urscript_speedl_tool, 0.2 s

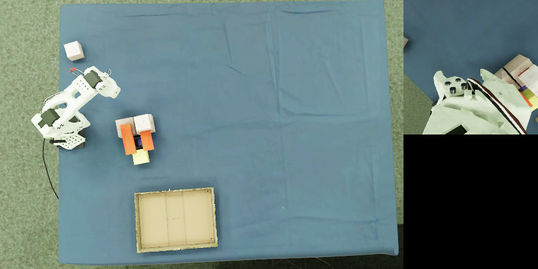R -229 1009 205, 4 100 3, 84 -1 -55, 58. Camera 1113, 2 100 8, 100 -2 0

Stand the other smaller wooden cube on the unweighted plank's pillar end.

speedl(in_tool([0.089, -0.179, 0.052, 0.11, -0.26, -1.26]), a=5)
rq_move(114)
